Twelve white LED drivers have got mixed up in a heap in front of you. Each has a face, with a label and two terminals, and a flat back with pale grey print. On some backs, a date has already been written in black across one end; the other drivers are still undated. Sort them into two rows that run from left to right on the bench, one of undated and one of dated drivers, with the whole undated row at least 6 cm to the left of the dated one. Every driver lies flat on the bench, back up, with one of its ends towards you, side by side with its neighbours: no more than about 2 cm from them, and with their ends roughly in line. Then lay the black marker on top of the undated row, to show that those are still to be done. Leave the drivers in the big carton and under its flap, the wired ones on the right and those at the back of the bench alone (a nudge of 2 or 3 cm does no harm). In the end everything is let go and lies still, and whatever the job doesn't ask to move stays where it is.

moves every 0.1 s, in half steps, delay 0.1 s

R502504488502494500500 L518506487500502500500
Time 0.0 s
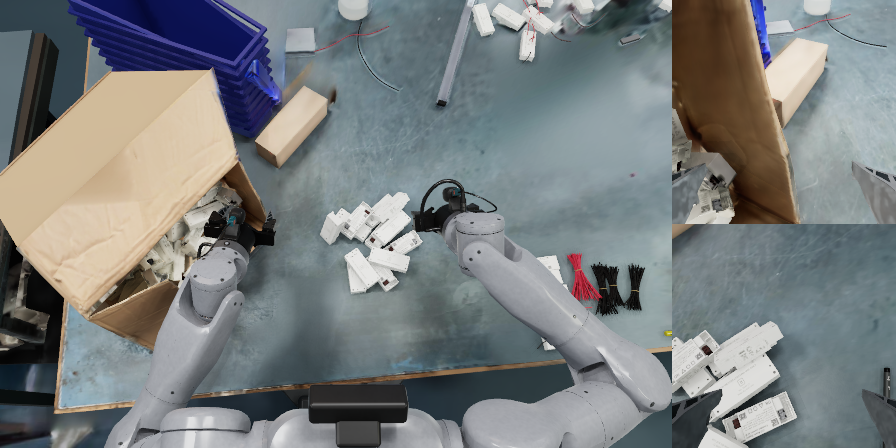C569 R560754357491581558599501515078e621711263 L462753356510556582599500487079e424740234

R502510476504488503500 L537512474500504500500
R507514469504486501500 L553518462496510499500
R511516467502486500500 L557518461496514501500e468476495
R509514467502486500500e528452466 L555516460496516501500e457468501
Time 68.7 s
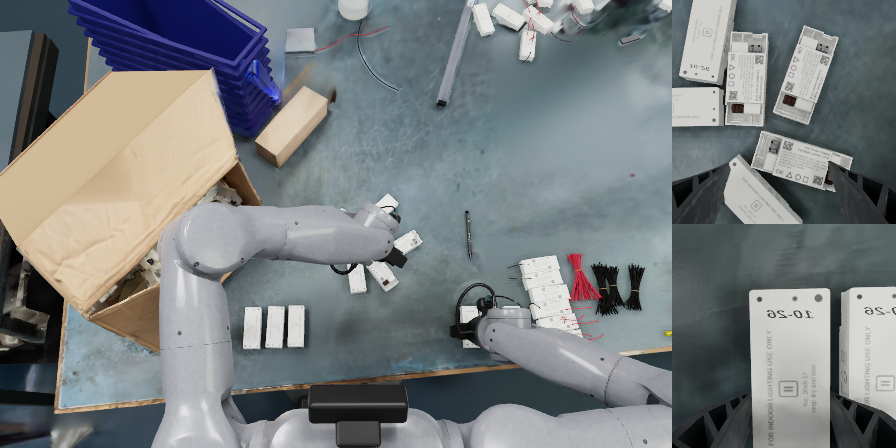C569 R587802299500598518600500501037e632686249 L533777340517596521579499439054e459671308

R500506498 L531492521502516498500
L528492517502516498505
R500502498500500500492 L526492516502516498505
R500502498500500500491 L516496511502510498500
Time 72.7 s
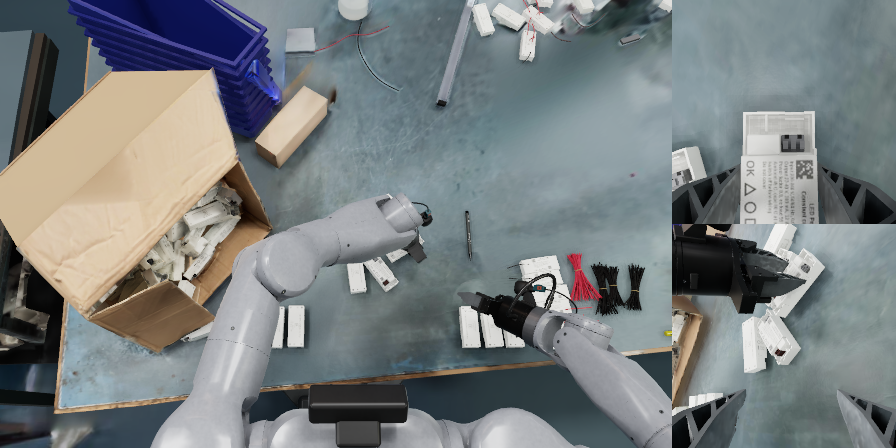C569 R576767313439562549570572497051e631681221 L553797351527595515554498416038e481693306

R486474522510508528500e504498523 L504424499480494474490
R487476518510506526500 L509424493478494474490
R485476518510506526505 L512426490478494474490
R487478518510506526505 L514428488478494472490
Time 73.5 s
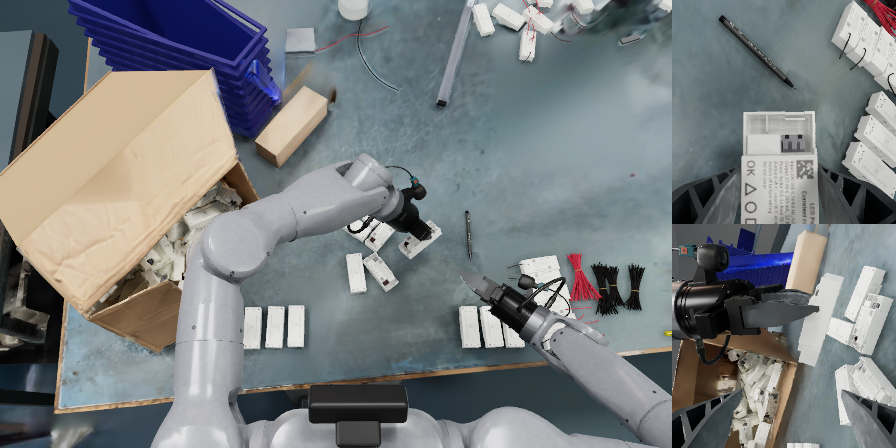C569 R571755322427523564534594506055e633682232 L558768346560579489551451429038e464684309

R490490509508504526505 L508454489478494474490
R489492506508504526505 L508460491478494474490
R489494504510504526500 L510464491476494472490
R489498504510504526500 L507466493476494472490
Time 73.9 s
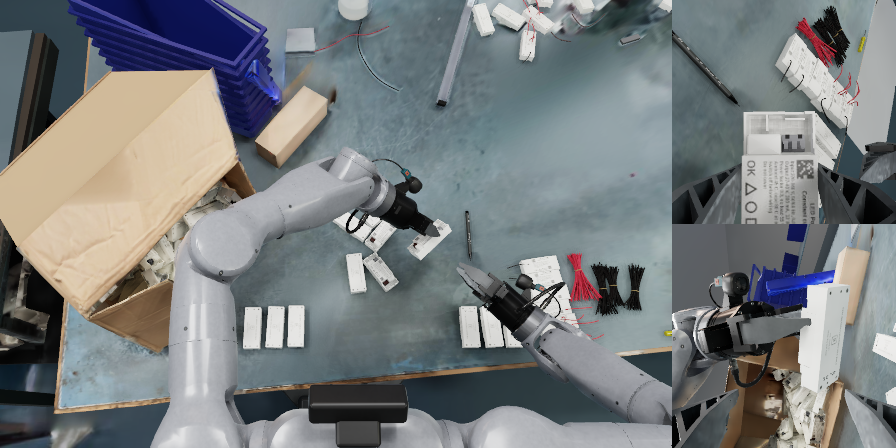C569 R570751325427502568515598512060e633685242 L561758343575563480542431441038e460685309

R489500502508504526500 L505472495476492474490
R488500500508502526500 L505476495476492474490
R490504498504500515500 L502488498486496486490
R490510496 L502490500486496486490e504512499
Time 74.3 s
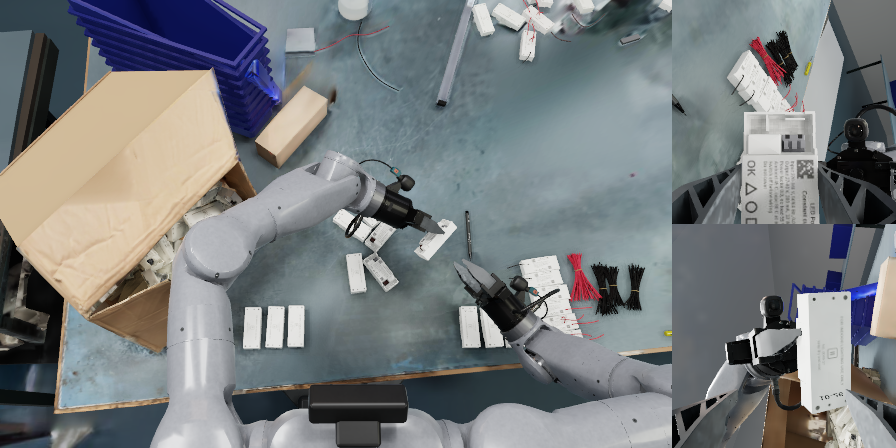C569 R569749326431484571498598519060e631689253 L562752341585545475531417454038e458690308

R498504498 L507480497483496479490
L501496496486496486490
L502494498486496486490
L502488500483496481490
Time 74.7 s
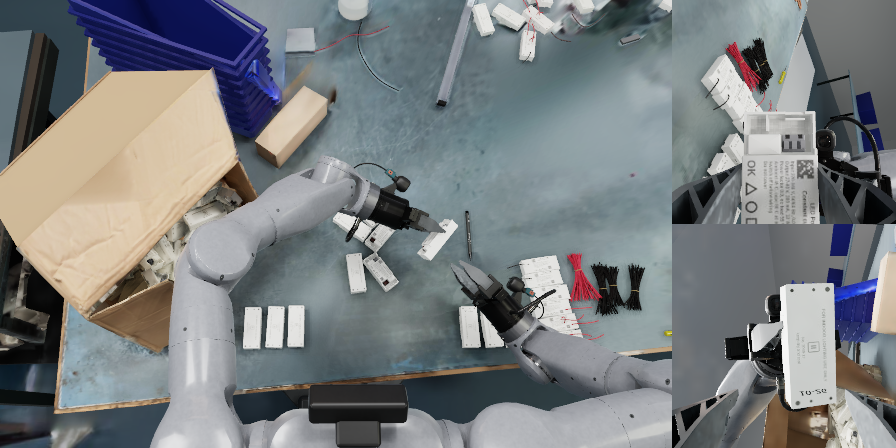C569 R568750326431484570496598519060e631690255 L563750340591532473521409464038e458694307

L502490498485496481490
Re502504488 L505492497481496479490
Re502504488 L506488499478494474490
R504502499 L504496499486496486490
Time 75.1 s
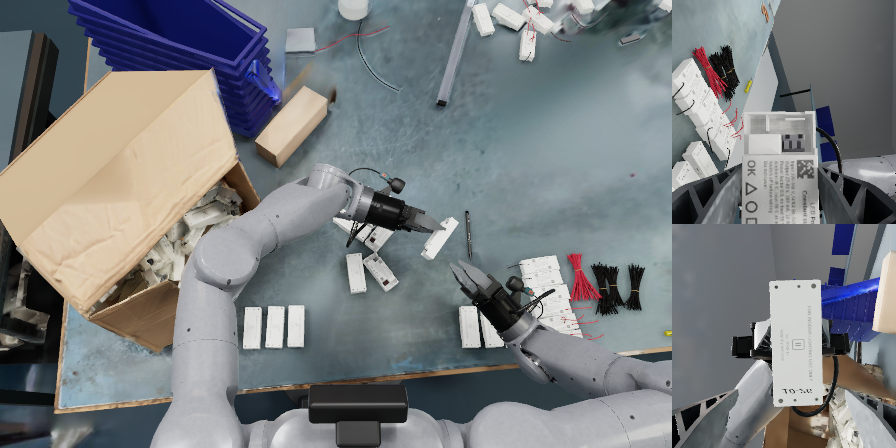C569 R568750326431483570496598519060e631690255 L563747340595514472507403477038e459700306

L502500498494498497490
L502496502
hold
hold
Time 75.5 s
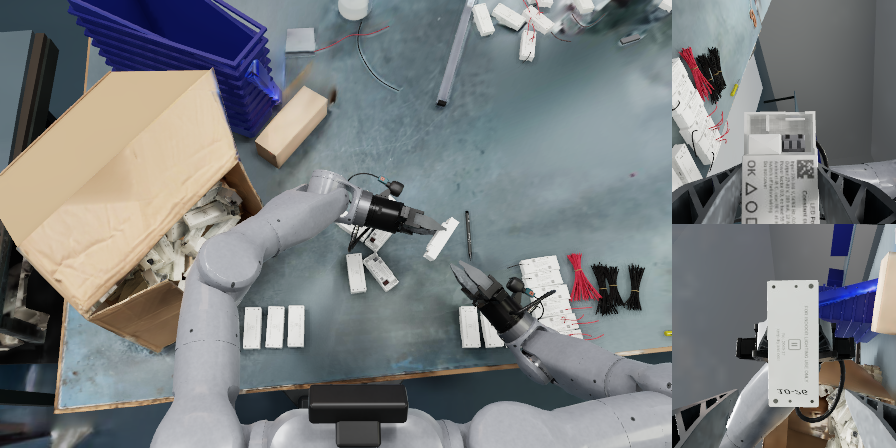C569 R568750326431484570496598519060e631691254 L563747340596509473504402481038e460703305

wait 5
R486498514
R469494527
R460488536502500500494
R459488538502498500494
R462488534
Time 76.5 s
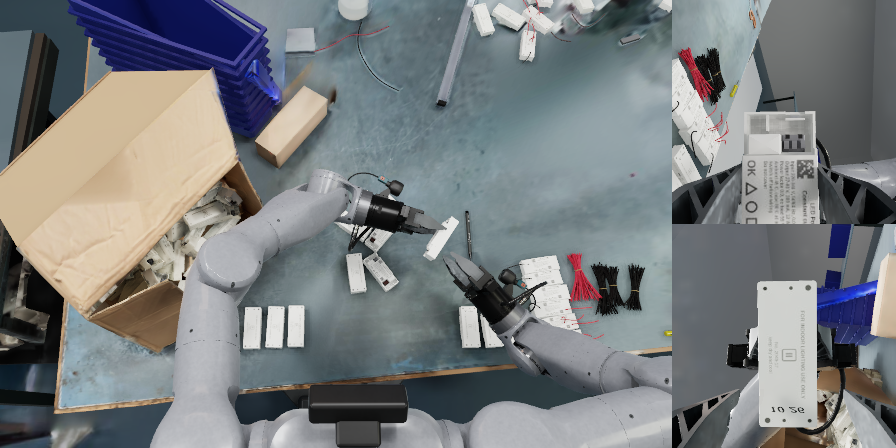C569 R563749331431485571497598518056e630691257 L563747340596509473504402481038e460702305

R464488533
R479492519502500502467
R489496506502500502467
R496500499502500500481
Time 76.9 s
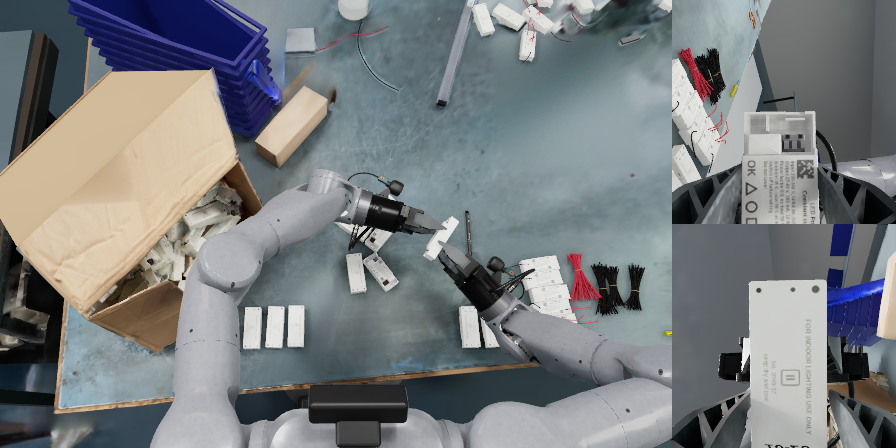C569 R558748336431484570496598519039e629692260 L563747340596509473504402481038e460702305

R498500500500500500485
R498500500500500500485
R498500500500500500485
L500498500500500498517
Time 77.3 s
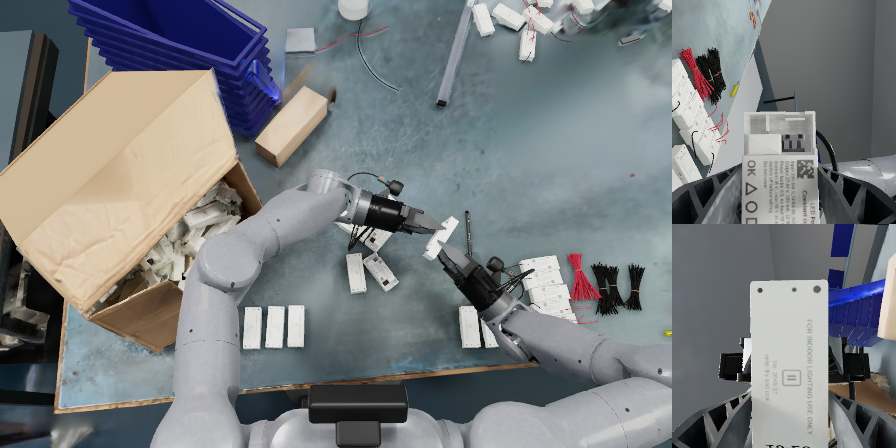C569 R558748336431484571496598519037e629692261 L563747340596509473504402481038e460703305

L500498500500500498517
L500502500502500500512
hold
hold
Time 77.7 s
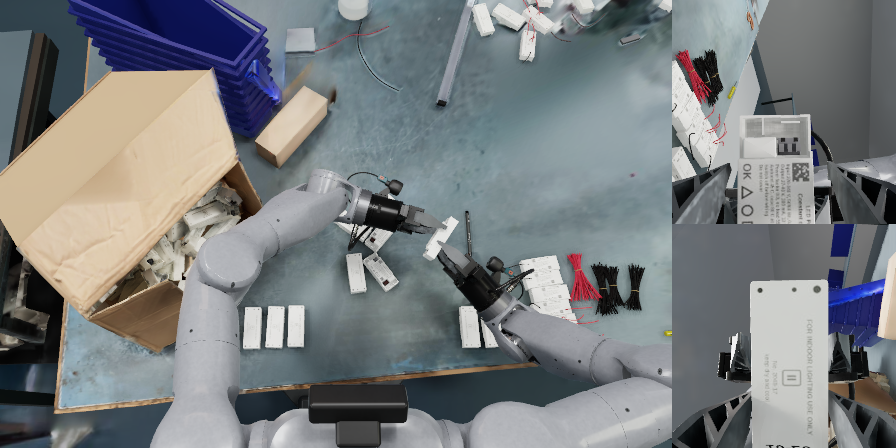C569 R558748336431484571496598519037e629692260 L563746340596508474503402481053e459702305

L500504498
L500504498
R515504484499498496490 L473500506
R528510468497498491490 L447496514
R534518467493498479490 L438496520499494506500e459470503
R528524468489496470490 L443498517498492510500e451462504
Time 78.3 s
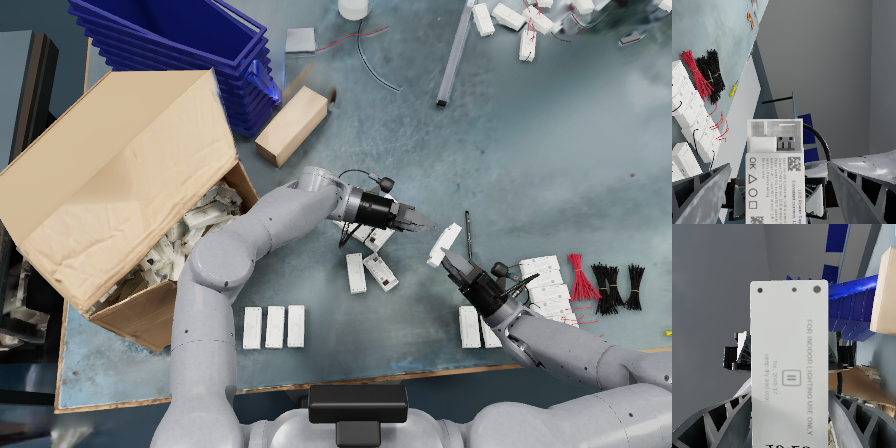C569 R560750332429489569502599517037e630690256 L557746342596509474504402481053e455701305

R529520472489496468490 L453504513497486520500
R525522472489496466490 L465506515496476524500
R523524473489496466490 L470504507496476524500
R520522475489496466490 L473506506496478524500
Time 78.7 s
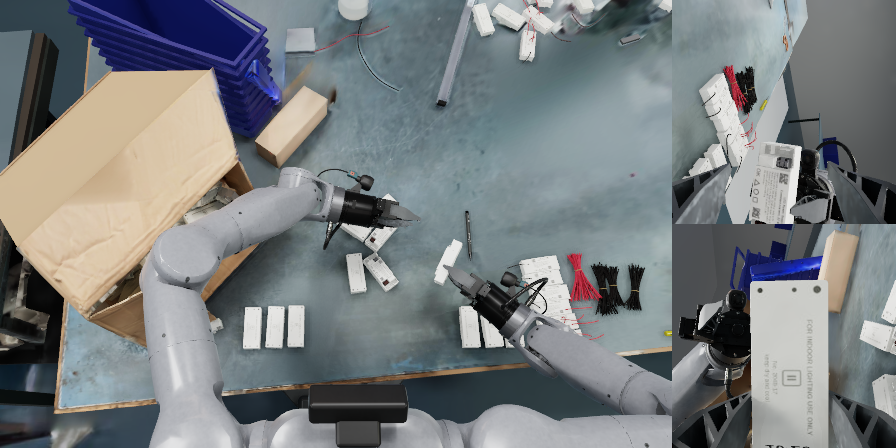C569 R563757324425514565526596508037e633685243 L549748345597522487520403485053e443692305

R520524475489496466490 L475510506496478526500
R518524475489496468490 L474512508496476526500
R516526474489496468490 L475512506496476524500
R512526474489494466490 L477516506496476526500
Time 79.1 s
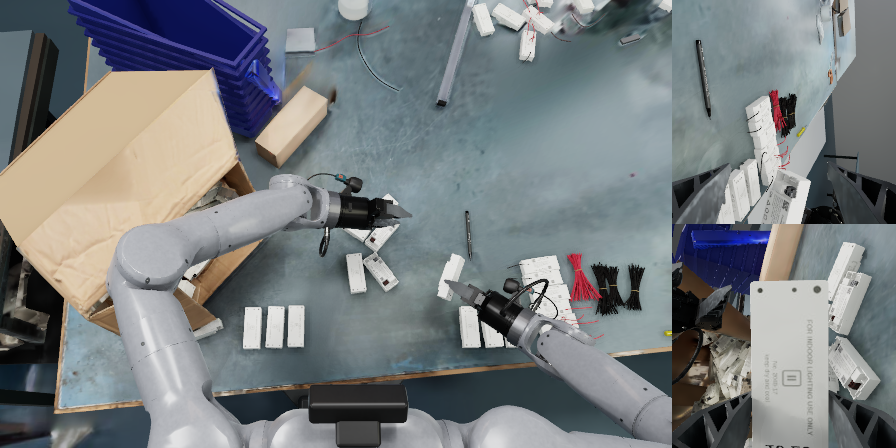C569 R566764318429539559549587501037e633682232 L544750348592540504540409494053e435684302

R512528474489494466490 L479518507496476526500
R513528472489494468490e497484483 L481516507496478524500
R511530469487494467490e498484489 L481520505496478526505e481504491
R508534465485494465490 L481520505496476526500e483514491
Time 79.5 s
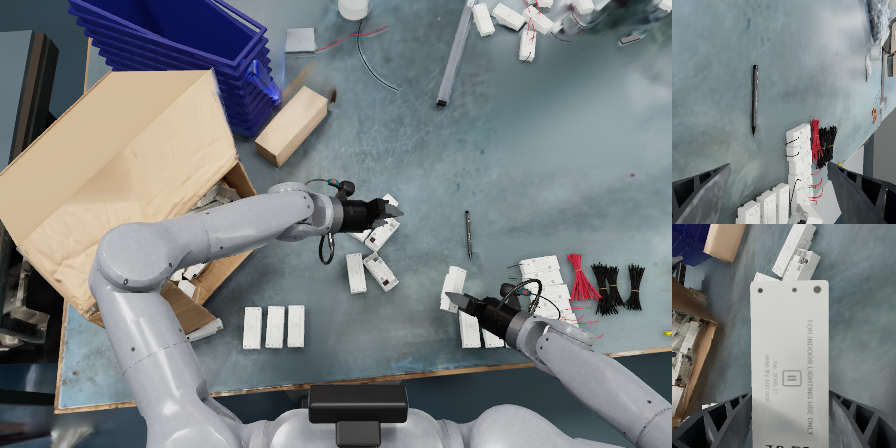C569 R569771313440561551570571498037e632680227 L539755350580557518558418505054e431679301

R507532469487492466490 L487514506494476521500
R507532471487492467490 L487518506494478523500
R506534473487492467490 L489518506496478524500e508512503
R501534472487492467490 L489518506498478524500e509524506
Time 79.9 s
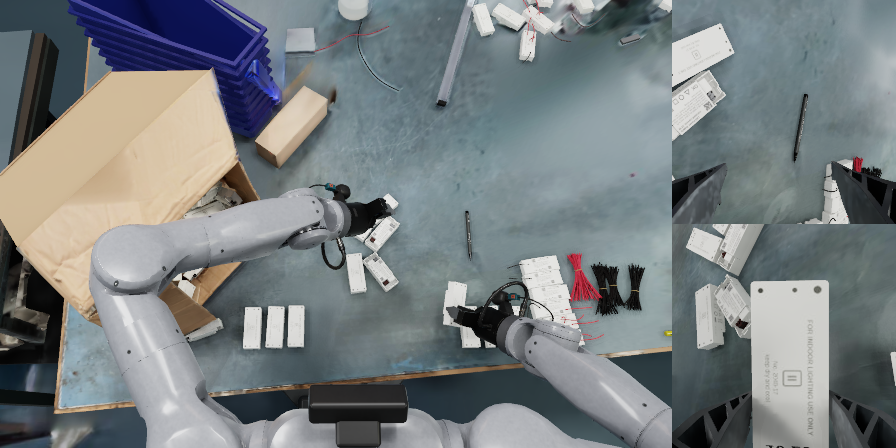C569 R572778306456580542586550495037e632679227 L535760352563572529570431520057e431680301

R498536473487492467490 L491520503496476522500
R494536475487490467490 L491522503494476523500
R494538477487490467490 L491522503494478525500
R494542477487490467490 L490518511498478526500e536526514
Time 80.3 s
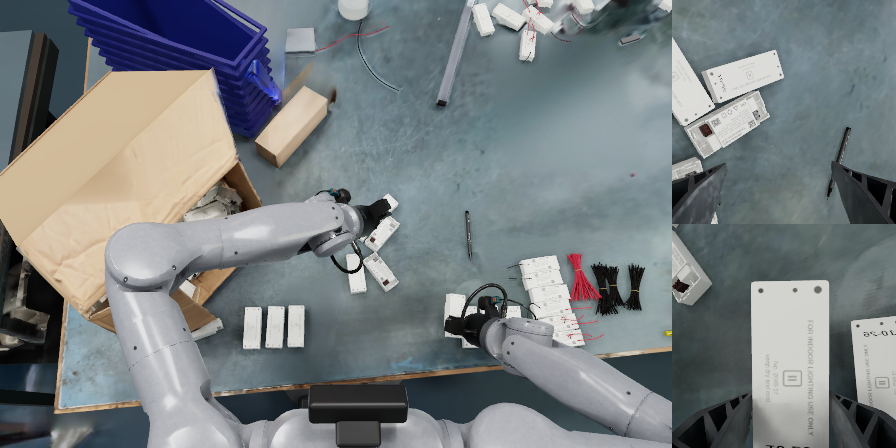C569 R574786301477592532597526495037e633681235 L531765354542583536576446536057e436682303

R493544483485490467490 L488520510498478526500e537536512
R492544487485490469490 L493524503494476521500
R491528494493492483490 L500514502496486512500
R494526497497494493490 L497512504498488512500
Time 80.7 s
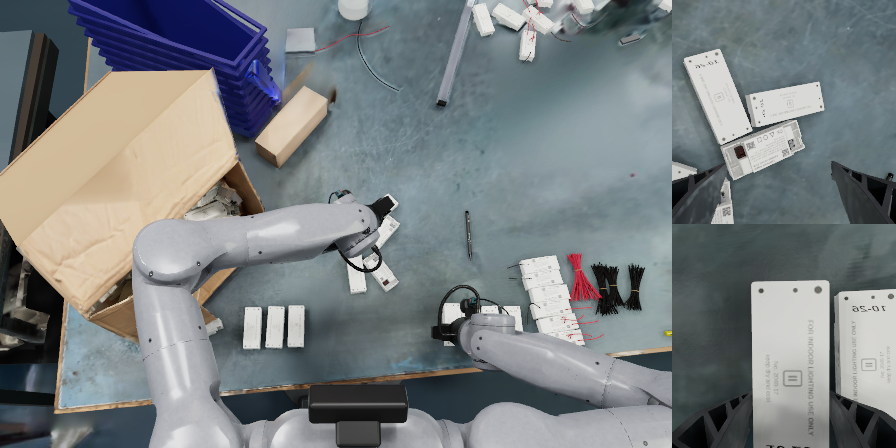C569 R574794298497597523600503499037e632687250 L529769356521589540577460549057e444686306

R504530499 L487516506497482518500e534530505
R504526499497500495490 L495514503497486516500e530538503
R503522496 L500514500496484513500
R504520499 L496514501495482517500
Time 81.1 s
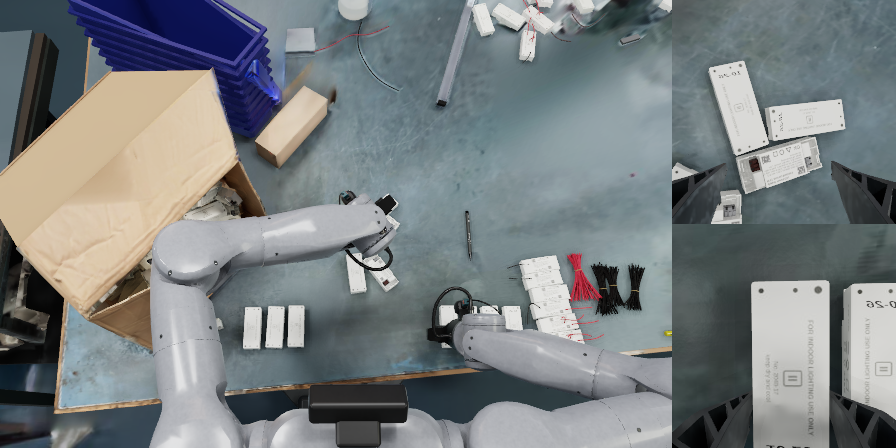C569 R574799298500598521600500501037e631689255 L526771357506592540575470559057e450690307

R506518499 L497510504497486516500
R502514498 L495508505499486516505e542520501
R500512498 L493510505497484518505e549522500
R500510498 L502512498496484513500
